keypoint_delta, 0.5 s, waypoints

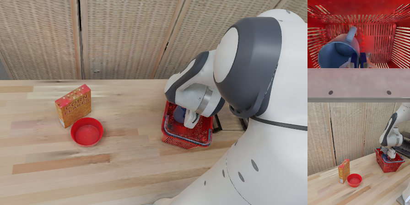R 314 710 451, 1 100 0, -22 0 -97, 5. Camera 806, 20 81 55, 97 -24 0

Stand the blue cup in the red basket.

R501501500506501537489501462
